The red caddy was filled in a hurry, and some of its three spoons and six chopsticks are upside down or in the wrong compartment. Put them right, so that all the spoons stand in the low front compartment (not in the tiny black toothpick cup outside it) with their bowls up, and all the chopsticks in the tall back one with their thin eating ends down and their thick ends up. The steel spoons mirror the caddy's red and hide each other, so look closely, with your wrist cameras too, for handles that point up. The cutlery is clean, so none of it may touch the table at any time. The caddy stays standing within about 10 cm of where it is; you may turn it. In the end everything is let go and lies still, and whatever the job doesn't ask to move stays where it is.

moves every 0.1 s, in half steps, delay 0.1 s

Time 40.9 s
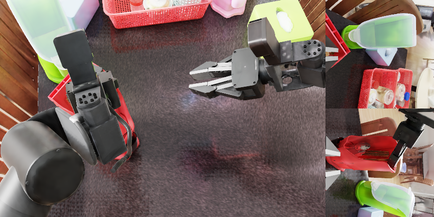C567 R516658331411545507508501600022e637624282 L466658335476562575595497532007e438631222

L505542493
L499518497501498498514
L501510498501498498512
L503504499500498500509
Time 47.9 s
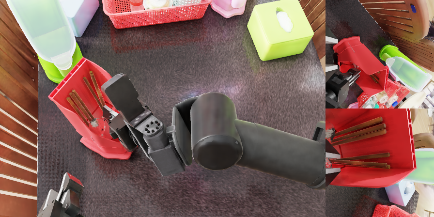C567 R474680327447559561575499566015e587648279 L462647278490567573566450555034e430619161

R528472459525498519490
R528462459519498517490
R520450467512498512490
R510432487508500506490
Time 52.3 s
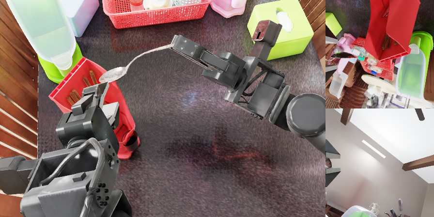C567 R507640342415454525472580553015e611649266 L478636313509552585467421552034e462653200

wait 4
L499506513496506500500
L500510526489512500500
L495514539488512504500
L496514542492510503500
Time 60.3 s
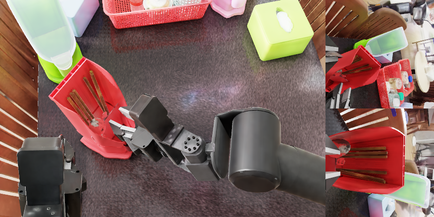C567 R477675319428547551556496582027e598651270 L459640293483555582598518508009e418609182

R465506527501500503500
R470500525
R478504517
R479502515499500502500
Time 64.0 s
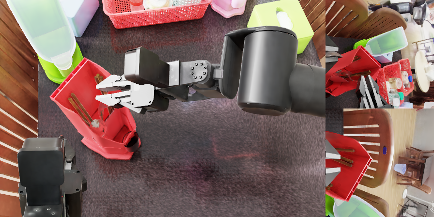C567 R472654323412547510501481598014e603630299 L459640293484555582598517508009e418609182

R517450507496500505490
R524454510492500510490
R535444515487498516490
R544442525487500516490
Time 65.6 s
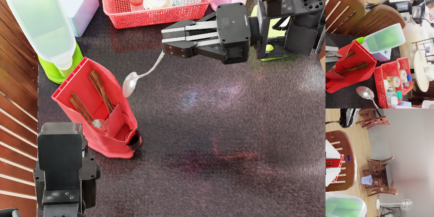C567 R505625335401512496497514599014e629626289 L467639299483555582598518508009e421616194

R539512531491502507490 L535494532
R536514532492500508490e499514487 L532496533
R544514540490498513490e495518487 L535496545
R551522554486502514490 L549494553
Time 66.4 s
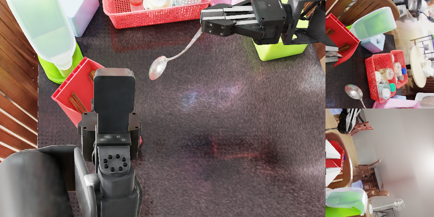C567 R519630347400499494494525597014e630628285 L478637316484555582598517508009e430624216

R512504514498500504490 L504504536
R508502512498500504490 L503504529
R505498509 L502502516
R500496504 L501504513
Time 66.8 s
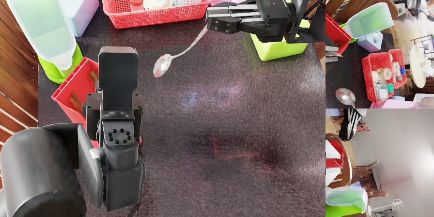C567 R521631349400498494493527596014e630628285 L479638321484555582598517508009e432624221

R499496502 L500504515
L500504515
L501502513
L499502513
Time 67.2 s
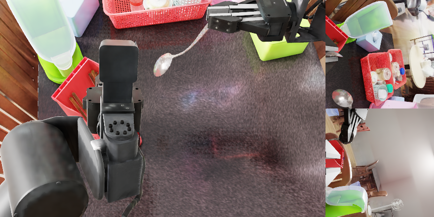C567 R522631349400497494493527596014e630628285 L479638324484555582598517508009e433624222

L498504514
L500504511
L502502505
hold
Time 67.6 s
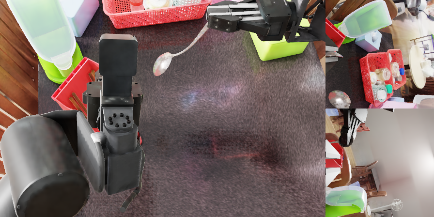C567 R522631349400497494493526596014e630629285 L478639326484555582598517508009e434624224

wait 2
L500520500499496502491
L500540500499490502491
L503564497497486501491
L504576495497486503491
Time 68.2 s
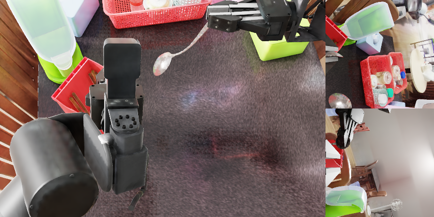C567 R522631349400497494493526596014e630629285 L478645327477554581597519515009e436627223

L504582495497486503491
L504550495497492501491
L504550495497490501491e530534491
L500560500501486503491e540542488
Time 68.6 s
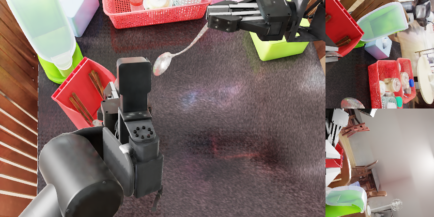C567 R522631349400497494493526596014e630629285 L478656327470554578595521521009e440633222

L505582493497486501491
L503580493497488501491
L503580493497492501491
L502556494
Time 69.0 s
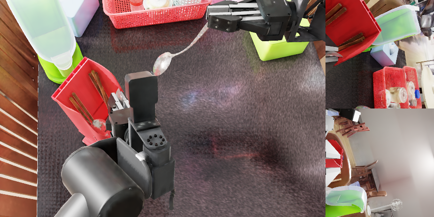C567 R522631349400497494493526596014e630629285 L478669327462553576593523530009e447639219

L500552494e520520482
L500556496e522522479
L498556490
L499538493
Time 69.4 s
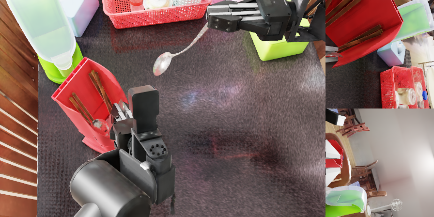C567 R522631349400497494493526596014e630629285 L478680326461554575592523531009e450643216

L502518496498500499514
L501508498498500499513
L502502501500500500510
hold
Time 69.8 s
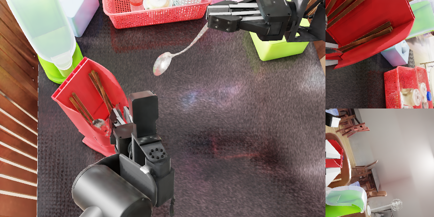C567 R522631349400497494493526596014e630629285 L477684325461554575592523531020e451644216

hold
hold
hold
hold
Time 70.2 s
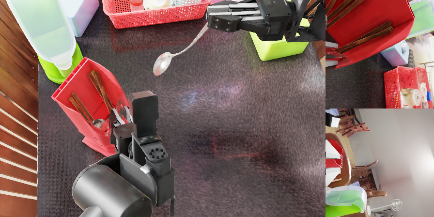C567 R522631349400497494493526596014e630629285 L478684325461554575592523531021e451644215

hold
L506486485
L513472473
L518458462502500496500
L517450455502498494500
L514452456500498494500e505512467
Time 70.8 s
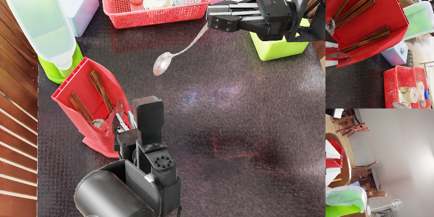C567 R522631349400497494493526596014e630629285 L481678319462555575592522532021e450644212

L504454454502492484514e508516456
L491452449505486472514
L489470469503492482509
L484472472504490480500
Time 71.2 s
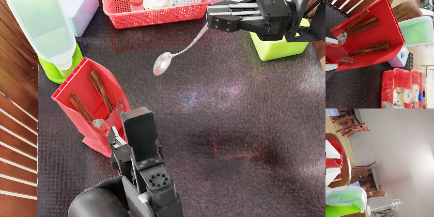C567 R522631349400497494493526596014e630629285 L481668310465558574593509537034e450646203

L483462458506484470500e506512444
L475454451507482466500e510512433
L478456450506482464500
L475456451506482464500
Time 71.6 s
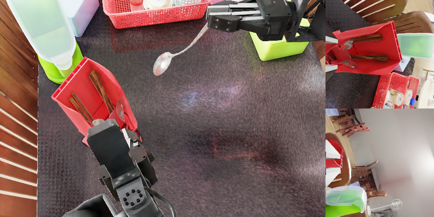C567 R522631349400497494493526596014e630629285 L478660301472563572587485547034e450647192

L477456451508482464500
L475456451507482466500
L476456449506482466500
L477456456506482466500e510496446
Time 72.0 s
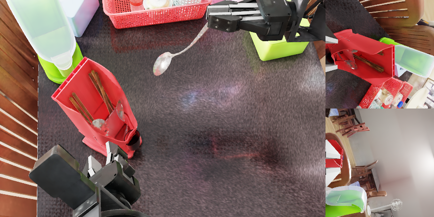C567 R522631349400497494493526596014e630629285 L474651291481566573573460556034e450647181

L480460466507484466500e515498452
L485468489508482464500
L489474511506482464500
L495478524506482464500
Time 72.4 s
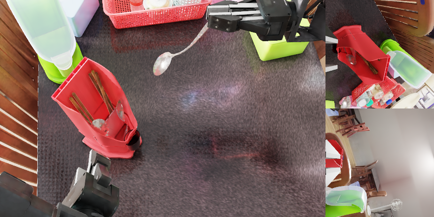C567 R522631349400497494493526596014e629629285 L472645288488567574555443560034e453647176

L492480529506482466500
R496502498494500504490 L493480532506484466500
R494504498489500511490 L491478531507482466500e520514530
R489508495482498518490 L493478532508482464500e520512530
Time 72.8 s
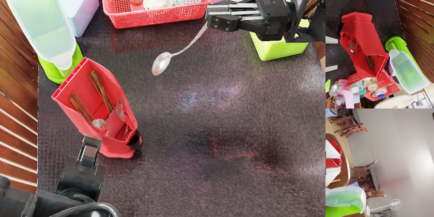C567 R521631349400494494492528596014e628630285 L471641293497566575530429563034e460651181

R485514494475498524490 L498478532508484464500
R480520492471498527490 L496478531506484464500
R476522490471496529490 L496478531506484464500
R473526487471496529490 L495478533507482466500e508504534
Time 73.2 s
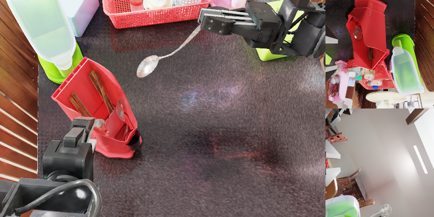C567 R517633348404472495482544588014e620638282 L471637300506561579498421561034e466654189

R471524486473498530490 L499480534507482466500e499500534
R473520487477498525490 L517490537504488474500
R479520489480498516490 L526498537504492480500
R484514491486498514490 L528500531504496484500e500498526
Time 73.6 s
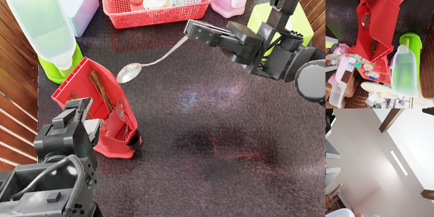C567 R512636346411455500473554579014e611644278 L473634308509556582476421557034e468655195

R487512490489498511490 L520502525503496488500e481494520
R490510494493498506490 L514500514500498494500
R495506496496498505490 L512500512
R495504496496500505490 L510502513502498496500e474492511
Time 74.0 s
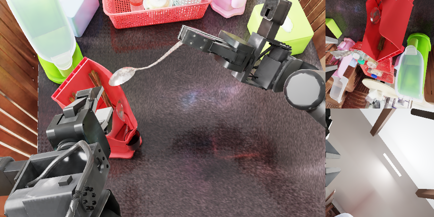C567 R511638345414450501468557576014e608646277 L476635311511555583470422555034e468655199

R493504495494500504490 L511502511e466488510
R493504495 L510502508501500498500
R495508496495498502490 L511500511
R496508494 L509502510499498497500e484494513
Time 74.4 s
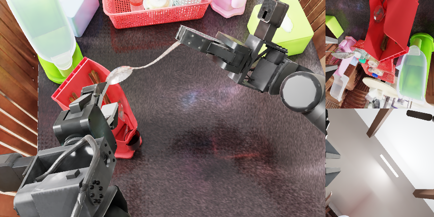C567 R510638345415448503467557575014e607647276 L478635313511554583467423554034e465654200

R496506494497500503490 L509500510500498496500e478490512
R497504497e490506492 L507498505
R497504497
R501504498
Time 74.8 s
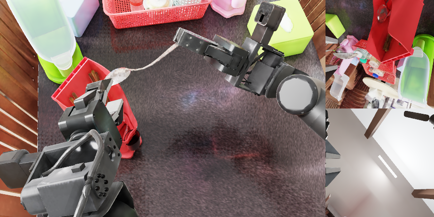C567 R509638344416446503466558574014e605648275 L480636315512554583465424554034e463653202

R501504498
R501506498
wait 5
L499510513507498499500
L499520523515496495500
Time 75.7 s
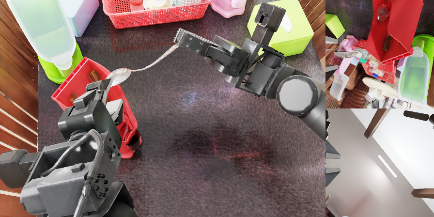C567 R509639344416446503466558574014e605648275 L479635315511552584465423553034e463653202

L500534530514498493500
L499534534512498492500
L496530531509496495500
L499524523508498497500e494498498
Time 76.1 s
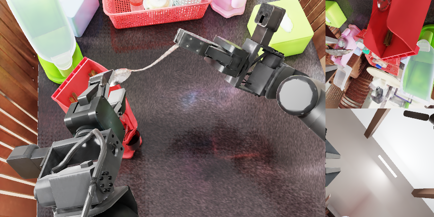C567 R509639344416446503466558574014e605648275 L479640322512542590460419543034e465654199

L501516518506498496500e487496499
L500514515
L503508514
L503506514
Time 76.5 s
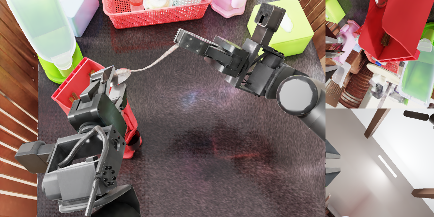C567 R509639344416446503466558574014e605648275 L479643326511539591458419540034e465654199

L505506515
L505506515e487494510
L504506512e484494508
L501504509
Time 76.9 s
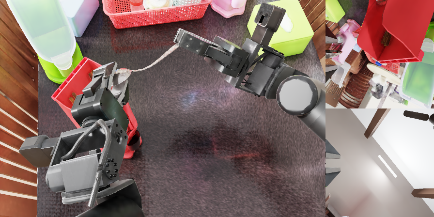C567 R509639344416446503466558574014e605648275 L480644329511539591458419540034e464653201

L500502504502500501466
L502500501502500501466
L503502499500502500478
L500502500500500500491
